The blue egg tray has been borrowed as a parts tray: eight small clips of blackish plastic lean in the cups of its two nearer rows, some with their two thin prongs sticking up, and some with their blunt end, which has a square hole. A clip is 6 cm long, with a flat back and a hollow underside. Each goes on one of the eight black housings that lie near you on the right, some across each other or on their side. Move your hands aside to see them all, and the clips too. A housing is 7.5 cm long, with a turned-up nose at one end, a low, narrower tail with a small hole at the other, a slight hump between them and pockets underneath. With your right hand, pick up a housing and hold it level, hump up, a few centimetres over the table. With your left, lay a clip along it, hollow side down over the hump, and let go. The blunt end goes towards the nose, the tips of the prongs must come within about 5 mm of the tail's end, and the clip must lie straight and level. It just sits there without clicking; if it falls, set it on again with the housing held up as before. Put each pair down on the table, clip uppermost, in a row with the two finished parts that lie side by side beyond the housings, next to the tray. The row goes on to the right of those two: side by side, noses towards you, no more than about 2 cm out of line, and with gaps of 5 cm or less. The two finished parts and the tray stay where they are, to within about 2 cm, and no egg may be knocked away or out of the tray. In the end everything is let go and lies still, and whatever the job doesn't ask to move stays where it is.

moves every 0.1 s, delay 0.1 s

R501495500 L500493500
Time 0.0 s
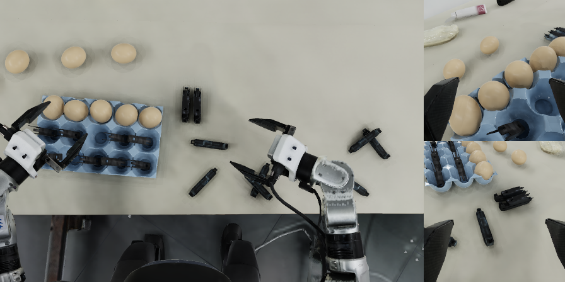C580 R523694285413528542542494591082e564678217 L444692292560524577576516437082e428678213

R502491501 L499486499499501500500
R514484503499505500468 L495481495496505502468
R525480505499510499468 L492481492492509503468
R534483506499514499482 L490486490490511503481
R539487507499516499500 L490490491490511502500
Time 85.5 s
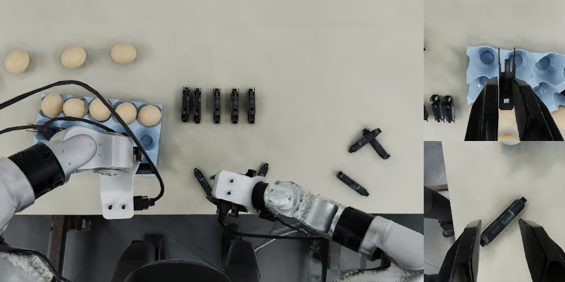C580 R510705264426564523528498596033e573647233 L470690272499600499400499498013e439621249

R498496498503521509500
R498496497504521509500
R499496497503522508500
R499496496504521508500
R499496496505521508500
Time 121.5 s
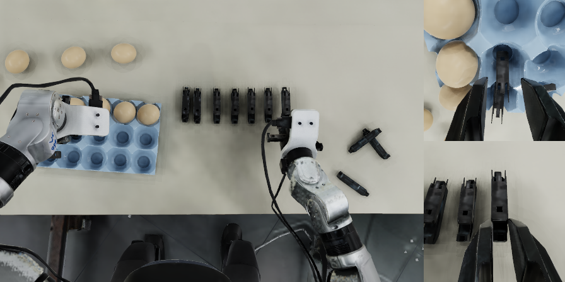C580 R550710298498555583600501502013e565675221 L439700288497600504500504400030e430636247

R502509500
R501511499
R501510499
R502508498
R501506498
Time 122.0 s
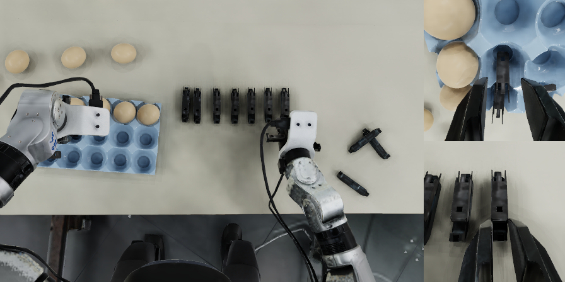C580 R550713299498555584600501501013e564676221 L439700288497600504500504400030e430636247

R501504498
R501503498
R501503498
R501503498
R501502499
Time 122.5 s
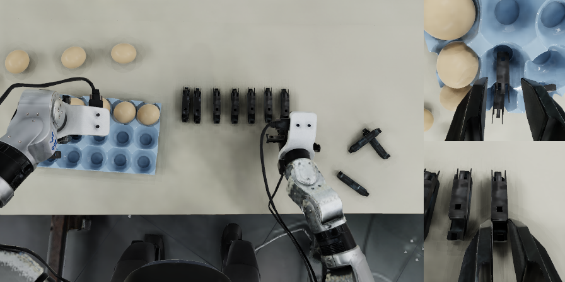C580 R550713299498554584600501501013e564677220 L439700288497600504500504400030e430636247

R501502499
R501502499
R501502499
R501502499
R500502499
R500502499
R500502499
R500502499
hold
R500501499499500500515 L499503500500500500490
R500501499499500500515 L498505501499500500490
R500501499499500500511 L497509502499500500495
R501502499 L496511503
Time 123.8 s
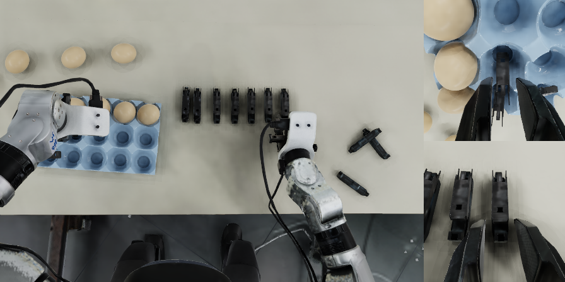C580 R550713299498554584600501502026e564676220 L439701288497600504500504400021e430636247

R501497497 L497512502
R501493495 L498510502
R502484490499499500500 L499509501
R501476488500497501500 L499508500
R506474486499492502507 L500506500
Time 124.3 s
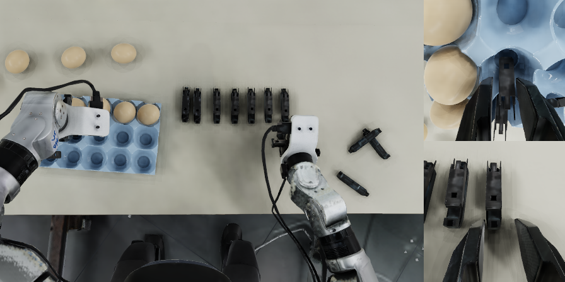C580 R552711294499558581600498503026e567673218 L438707289497600503500503400021e431639249

R509477486498488502507 L500503500
R515484484496483502500
R517488483495480502500
R521490483495479501500 L500501499500499499479
R522490484495479499500 L500501499500499499479
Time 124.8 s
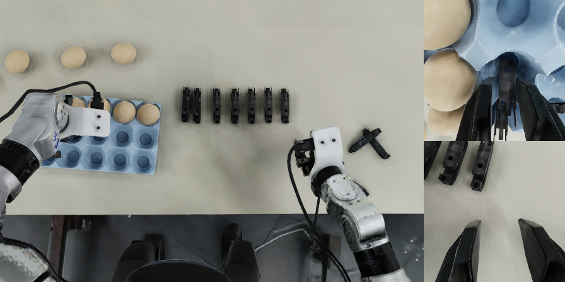C580 R560708284480568570596500528033e575661213 L438707289497600504500504400013e431640249

R523490485496479498500 L500500499499499499488
R523491484496479497500 L500500499499499500488
R525492483496479497500 L500500499499500500488
R525493482496478496500
R526495481496478495500 L500495500
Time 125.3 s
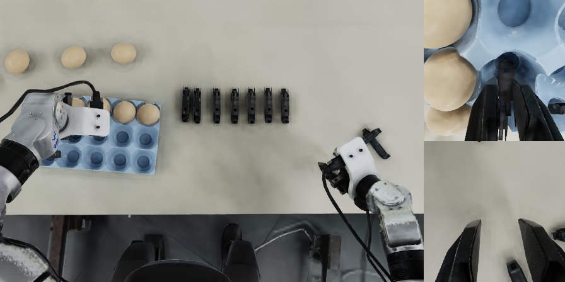C580 R571707275463577552583502556033e578651211 L438707289497600504500504400013e431639249

R526496480496478493500 L500490500
R526496480496478493500 L502480500
R526495481497478493500 L504473500501501499490
R521496486498483494500 L517476498500505494490
R515497490499487495500 L530482497499508490490
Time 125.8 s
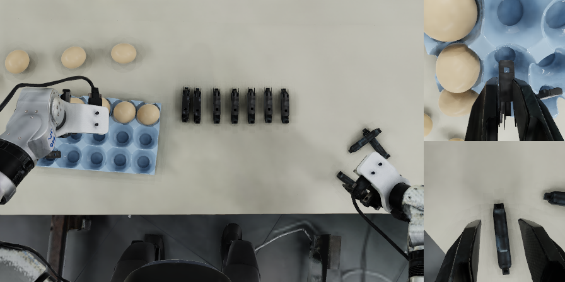C580 R582707266458584533563501578033e578649212 L440700289499600503499503400013e431636248

R507497496500493498500 L541488497498511486490
R503496500501496499500 L545491497498511484490
R500496502 L538493498499510486490
R500495503 L538494496498510486490
R500495504 L540494496498511486490
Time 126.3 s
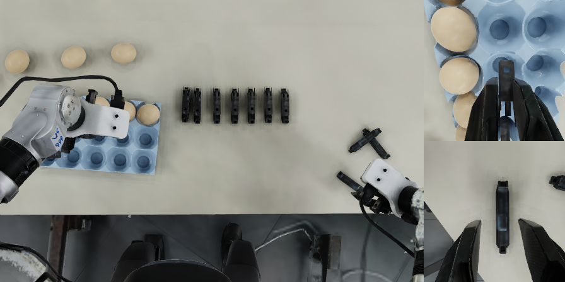C580 R584707265458586529558501581033e578649213 L456697287519598498485501401013e432636249

R500495504 L537495497498509487490
R500496503 L536494498497509487490e507510507
R500497502 L540493497496509486490
R500498502 L536492499497509487490
L536490499497509487490
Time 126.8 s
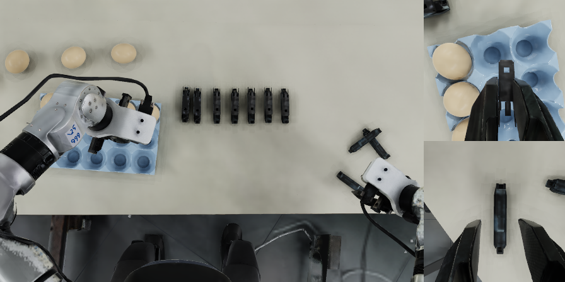C580 R584706265458585530557500582033e578649213 L473697285536592487471499404013e436640252

L538491498496509486490
L535492497496508487490
L530492498496506489490
L526493499497506491490
L524493499497505492490
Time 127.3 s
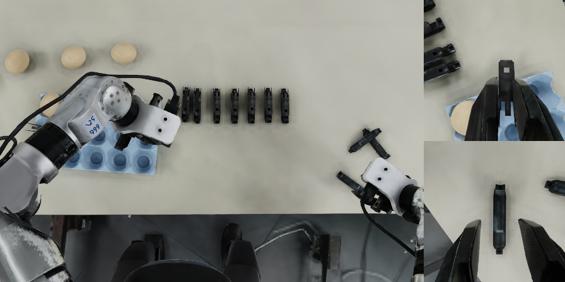C580 R584706265457585530557499582033e578649213 L487695283548584476459497409013e442643256

L519494500498504493490
L515494500498503493490
L511495500499503495490
L510495500499502496490
L510495499499502496490
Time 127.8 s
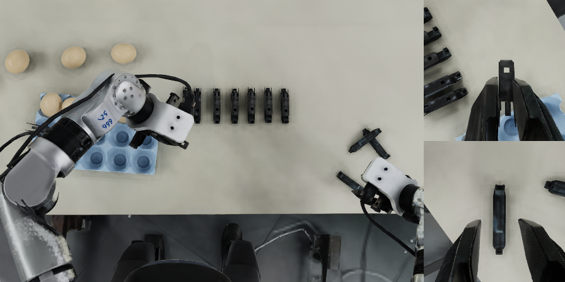C580 R584706266457585530557499582033e578649213 L492695283552580471455497411013e446646258

L511495499499502496490
L511495499498503496490
L510495499499503496490
L507496500499501497490
L504496500
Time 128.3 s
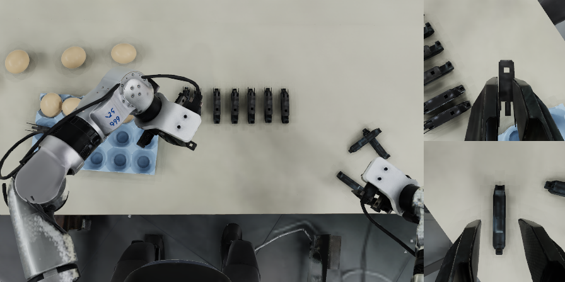C580 R583706266457585530557499582033e578649213 L496694282554577468452497412013e449647259

L503497500
L502497500
L502497500
L502497500
L501498500
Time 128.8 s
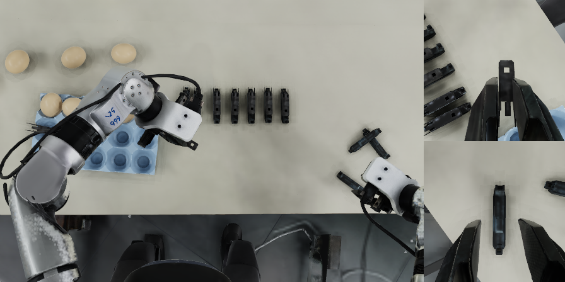C580 R583706266457585530557499582033e578649213 L497694282555577467452497412013e449647259

hold
hold
R501503500500501500494
R501506500500501500494
R503512500
R504517498
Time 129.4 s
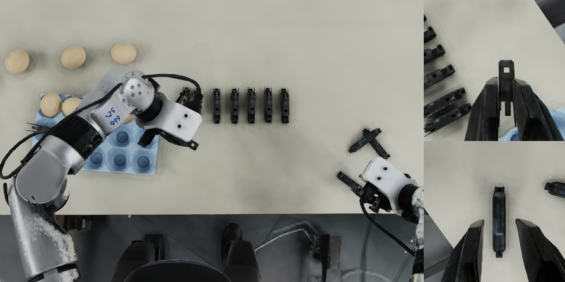C580 R583707266457584531558500582028e578650213 L497694282555576467452497412013e449647259

R504517497
R503514497
R502509498
R502507498
R502504498
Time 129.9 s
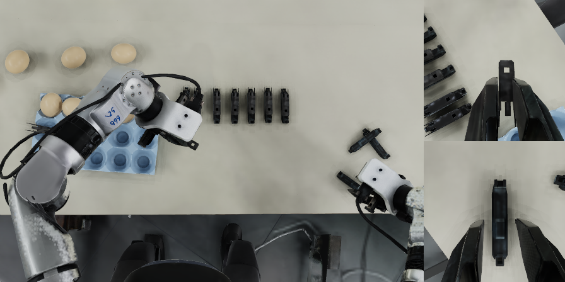C580 R584712266457585531558500581028e577654214 L497694282555576467452497412013e449647259

R501503498
R501502499500500499473
R501502499500500499473
R501502498500500499488
R501502498499500499488
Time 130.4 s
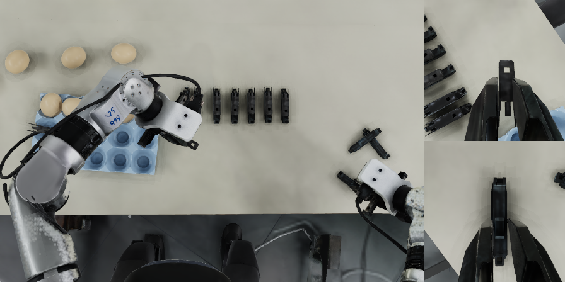C580 R584713266457585532558499581013e577654214 L497694282556576467452497412013e449647259

R501501498499500499488
R501501498
R501501498
R501501498
R501501498
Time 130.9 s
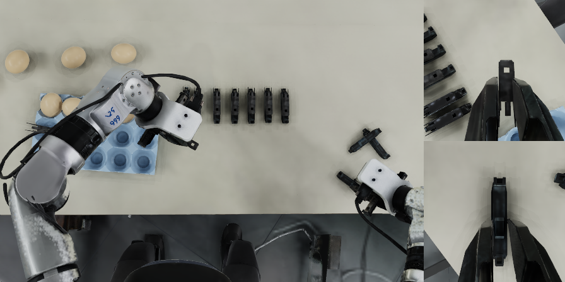C580 R584713266458585532558499581013e577654214 L497694283556576467452497412013e449647259

R499498498500498500490
R498494499500497500490
R494492499500490500490
R489491501500484501490
R487492501501479501490
R486496499501477500490
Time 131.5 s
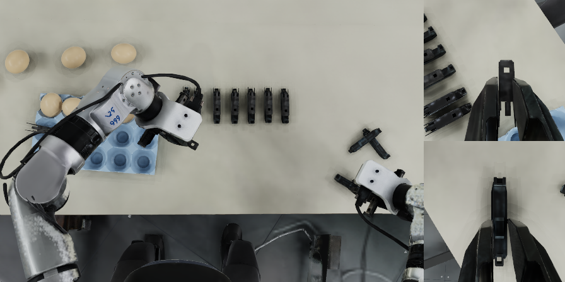C580 R581710266453585523544500590013e577654216 L497694283556576467452497412013e449647259

R486497498501476500490
R486497499501475500490
R486497498501476500490
R486498497500476500490
R486497498500475500490
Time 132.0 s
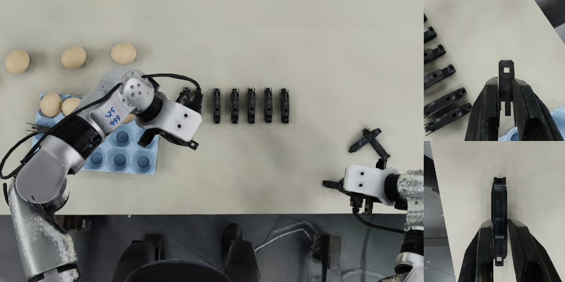C580 R574709265448585506510500599013e576656221 L497693283556576467452497412013e449647259

R486497499501475500490
R487497498501475500490e496498517
R486497498500476500490e496494518
R485497498500476501490
R485499495499476501490
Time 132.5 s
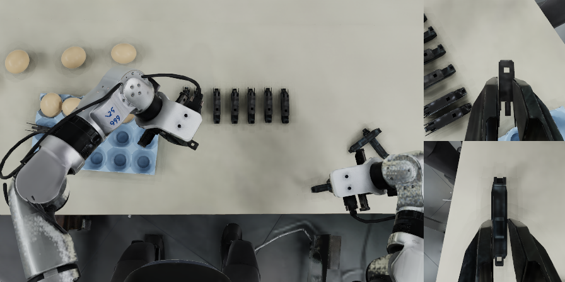C580 R567708266450585486473499596013e574656229 L497693283556576467452497412013e449647259

R486498496500476501490
R485499496500476502490
R485499497500476502490
R485499496499476501490
R488502496499478500490
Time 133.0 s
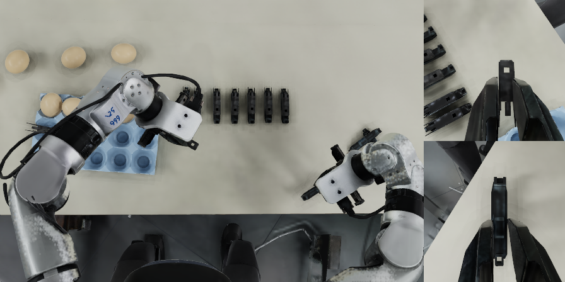C580 R560707265457585469441499580013e571653236 L497693283556576467452497412013e449647259

R490505497500482500490
R493505500501489501490
R497504502501494501490
R498505504501497500490
R498505504
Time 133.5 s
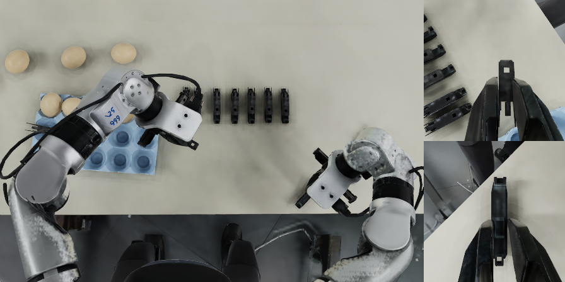C580 R557710263463584461428501570013e568654240 L497693283556576467452497412013e449647259

R498505504
R498503504
R499503503
R499502503e494499507
R498500503e495498507
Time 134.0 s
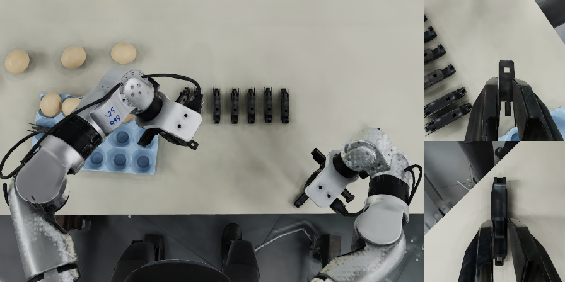C580 R557712263463584461428500569013e566656241 L497693283556576467452497412013e449647259

R499499503
R498499502
R498499503
R498499503
R499499503
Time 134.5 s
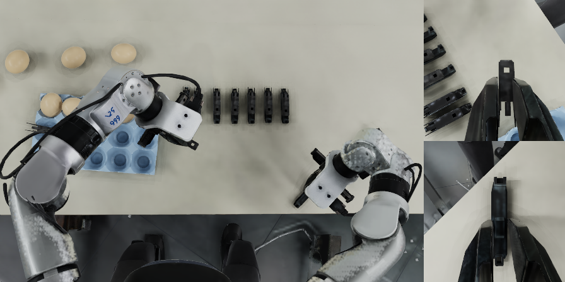C580 R557713263463584461428500569013e566655242 L497693283556576467452497412013e449647259

R499499502
R499499502
hold
hold
hold
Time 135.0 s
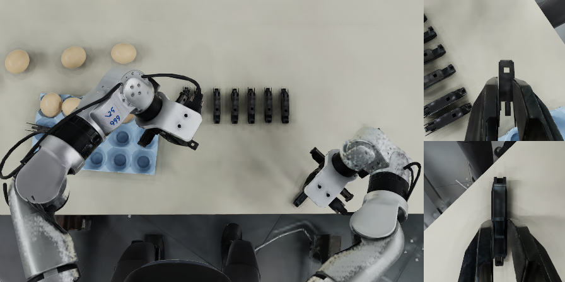C580 R556712264463584462428500569013e565655243 L497693283556576467452497412013e449647259

hold
R500500500500500501514
R500500500500500501514
R500500500501500500510
hold
R501501498
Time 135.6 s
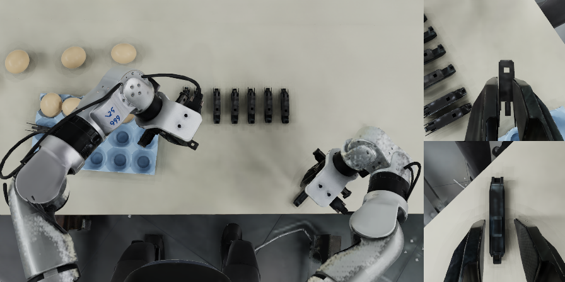C580 R556712264463585462427499569026e565655243 L497693283556576467452497412013e449647259

hold
hold
hold
R499495500
R499490500500501501500
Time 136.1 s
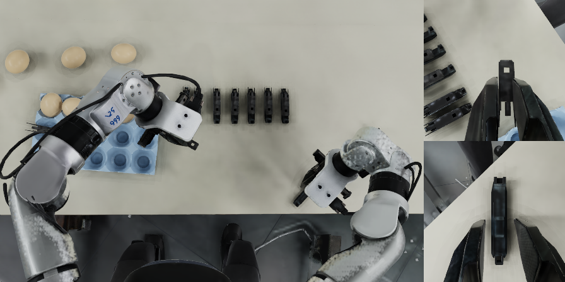C580 R557712264463585462428499569026e566654242 L497693283556576467452497412013e449647259

R499488499499506501508
R498488499498512502508
R496492500498518502500
R494496501498521503500
R494498501498522503500
